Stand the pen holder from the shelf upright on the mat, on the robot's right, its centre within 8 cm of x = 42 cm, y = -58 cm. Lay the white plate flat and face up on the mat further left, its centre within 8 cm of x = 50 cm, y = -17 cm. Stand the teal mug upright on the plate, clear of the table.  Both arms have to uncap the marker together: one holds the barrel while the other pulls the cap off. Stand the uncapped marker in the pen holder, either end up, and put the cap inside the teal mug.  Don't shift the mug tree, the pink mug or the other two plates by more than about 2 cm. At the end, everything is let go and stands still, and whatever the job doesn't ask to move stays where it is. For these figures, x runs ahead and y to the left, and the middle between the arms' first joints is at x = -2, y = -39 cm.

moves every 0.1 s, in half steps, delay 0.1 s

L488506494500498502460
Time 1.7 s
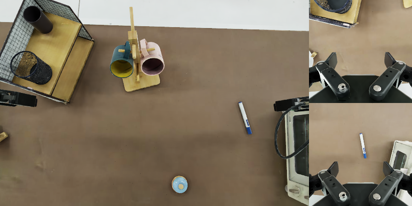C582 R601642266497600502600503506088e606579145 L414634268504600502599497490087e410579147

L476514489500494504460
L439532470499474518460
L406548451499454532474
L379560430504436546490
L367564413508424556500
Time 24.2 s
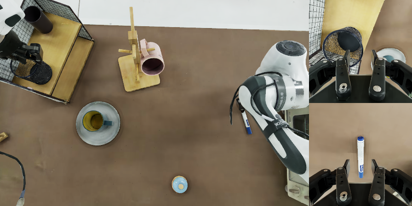C582 R601703271509593464597500524046e601599182 L411645300497600499600503498041e410598183

L504502498500496496500
L504502498500496496500
L504502498
hold
hold
hold
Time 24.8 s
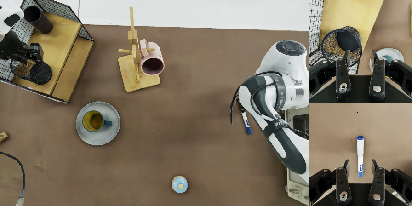C582 R601703270510593464597500525046e601599182 L412646300498600498600502500041e409598183

hold
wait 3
R500506500 L500504498
R500514500 L500512498
R500528500 L500526496
R498540502 L498538496
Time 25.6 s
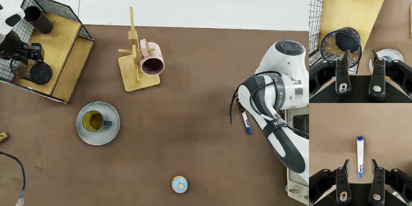C582 R601704270510592462597500525046e601600183 L412648301498600499600502500041e409597183

R498550504 L498544494
R498556506 L498546490
R498550506 L498536490
R500540506 L498528488
R500526504 L500512490
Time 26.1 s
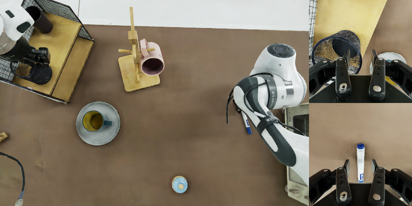C582 R601712270510592461597500525046e601602186 L412657301499600498600502500041e409597182

R500514502 L500502490
R500506502 L500496492
R500504502 L500494494
R500504502 L500494494
L500494496
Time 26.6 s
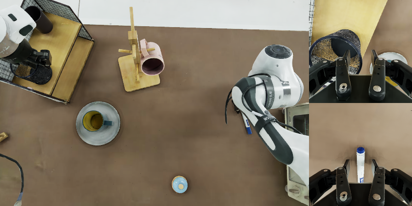C582 R601713271510592462597500525046e600603186 L412657300498600498600502500041e409596182

L500494496
R500502496 L500494496
R500498494 L500496496
R500494494 L500496496
R500494494 L500496496
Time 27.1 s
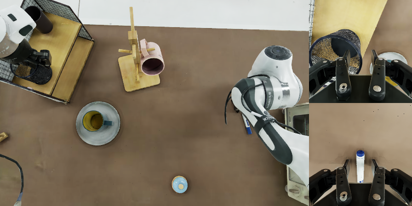C582 R601714272510592463597500525046e600603186 L412657300498600498600502500041e409596181

R500494494 L500496496
R500494494 L500496498
R500494494
R500494496
R500496498
hold
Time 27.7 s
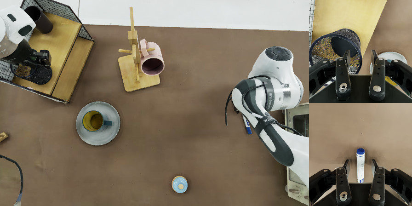C582 R601714271510593463597500525046e601602185 L412657300498600498600502500041e409596181

hold
hold
hold
R500502502498500500460 L500500498500500500460
R500500502498500500460 L500500498500500500460
R500500502498500500460 L500500498500500500460
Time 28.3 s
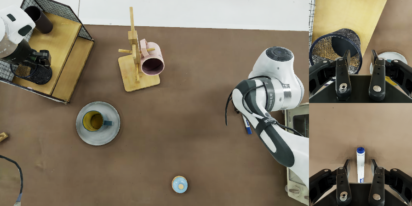C582 R601713271510593463597500525028e601602185 L412657300498600498600502500026e409596181

R500500502498500500473 L500498500500500500473
R500500502498500500486 L500484500500500500489
R500500502498500500486 L500470500500500500494
R500490502498500500486 L504454500500502500494
R500480502 L510440500500502500494
